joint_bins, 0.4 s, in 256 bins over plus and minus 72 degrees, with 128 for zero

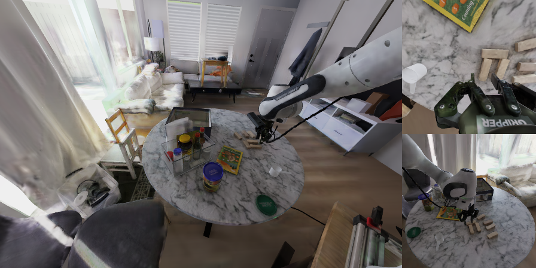R joints -11 32 -13 -105 9 137 93, 592 -251 79, -1 -1 -100, 85 -53 0, 45. Camera 351 457 577, 60 -53 -60, -63 -78 6

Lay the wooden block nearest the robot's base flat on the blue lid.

128 134 128 130 130 131 132 119
